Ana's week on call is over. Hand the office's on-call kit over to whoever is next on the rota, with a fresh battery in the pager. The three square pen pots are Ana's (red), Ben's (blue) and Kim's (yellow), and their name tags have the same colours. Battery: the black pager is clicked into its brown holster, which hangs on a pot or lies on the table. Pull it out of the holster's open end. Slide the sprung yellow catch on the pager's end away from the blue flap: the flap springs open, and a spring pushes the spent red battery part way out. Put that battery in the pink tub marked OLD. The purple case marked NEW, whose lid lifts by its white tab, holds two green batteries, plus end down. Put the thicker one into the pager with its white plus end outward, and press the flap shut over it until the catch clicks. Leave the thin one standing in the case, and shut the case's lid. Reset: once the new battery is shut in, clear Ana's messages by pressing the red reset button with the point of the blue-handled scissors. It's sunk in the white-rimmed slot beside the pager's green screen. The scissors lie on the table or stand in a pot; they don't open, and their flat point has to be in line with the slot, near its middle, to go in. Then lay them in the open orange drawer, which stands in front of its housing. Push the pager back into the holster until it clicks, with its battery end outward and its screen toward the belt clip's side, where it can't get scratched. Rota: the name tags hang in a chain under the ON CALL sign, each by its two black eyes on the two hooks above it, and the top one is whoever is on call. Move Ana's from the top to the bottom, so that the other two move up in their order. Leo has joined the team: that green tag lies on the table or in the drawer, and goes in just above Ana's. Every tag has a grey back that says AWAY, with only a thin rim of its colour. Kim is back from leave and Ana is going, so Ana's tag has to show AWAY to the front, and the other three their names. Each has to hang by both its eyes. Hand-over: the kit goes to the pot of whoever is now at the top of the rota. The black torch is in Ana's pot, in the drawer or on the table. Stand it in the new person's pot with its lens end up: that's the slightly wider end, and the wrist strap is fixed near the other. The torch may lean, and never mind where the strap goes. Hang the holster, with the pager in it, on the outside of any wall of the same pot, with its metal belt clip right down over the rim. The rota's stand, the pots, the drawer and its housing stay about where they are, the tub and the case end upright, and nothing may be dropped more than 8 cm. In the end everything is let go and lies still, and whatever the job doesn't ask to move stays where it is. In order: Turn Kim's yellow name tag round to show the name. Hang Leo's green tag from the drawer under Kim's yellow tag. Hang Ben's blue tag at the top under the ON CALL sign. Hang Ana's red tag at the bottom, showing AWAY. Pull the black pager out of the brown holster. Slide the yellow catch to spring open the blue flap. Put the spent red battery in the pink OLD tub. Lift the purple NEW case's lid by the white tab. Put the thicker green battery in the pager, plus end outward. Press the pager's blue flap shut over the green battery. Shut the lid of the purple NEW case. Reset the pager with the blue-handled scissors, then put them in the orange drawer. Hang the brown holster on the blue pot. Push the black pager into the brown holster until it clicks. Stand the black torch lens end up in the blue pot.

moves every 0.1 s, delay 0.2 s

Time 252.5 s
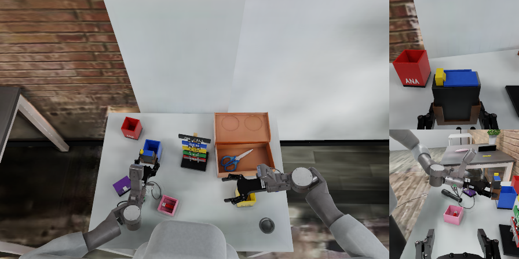C563 R528752317404526492494508599070e626711253 L455782358514528595599501485063e382742254

L501503498
L501502499
L501502499
L501502499
L501501498
L501501498
L500501499
L500501499499500500514
L500501499499500500507
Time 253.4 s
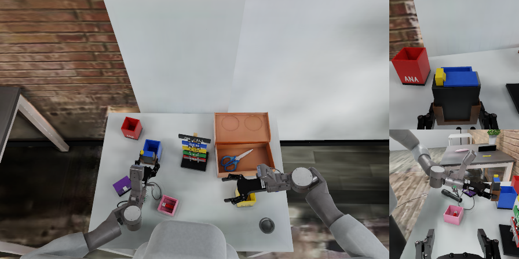C563 R528752317404526492494508599070e626711253 L455783358514528595599501485063e382742254

L500501499500500501506
hold
L500502499
L500503499
